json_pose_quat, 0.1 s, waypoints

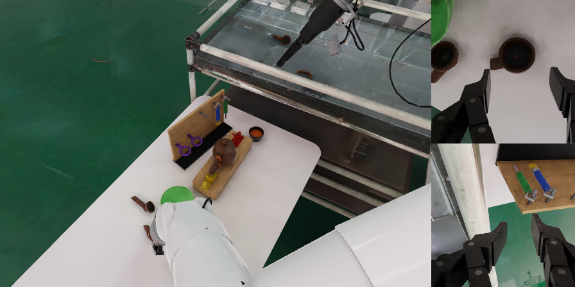R 493 -261 337, 38 36 -85, -17 93 32, 23. L 477 372 70, 41 0 -91, -65 70 -29, 51. Camera 135 486 928, 40 -46 -79, -75 -66 0
{"right": {"position": [0.493, -0.261, 0.337], "rotation": [0.205, -0.049, 0.961, 0.177], "gripper": 0.023}, "left": {"position": [0.477, 0.372, 0.070], "rotation": [0.192, -0.378, 0.903, -0.078], "gripper": 0.051}}

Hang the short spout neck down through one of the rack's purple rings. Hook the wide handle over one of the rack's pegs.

{"right": {"position": [0.491, -0.291, 0.331], "rotation": [0.204, -0.049, 0.962, 0.174], "gripper": 0.025}, "left": {"rotation": [0.191, -0.382, 0.900, -0.082], "gripper": 0.052}}
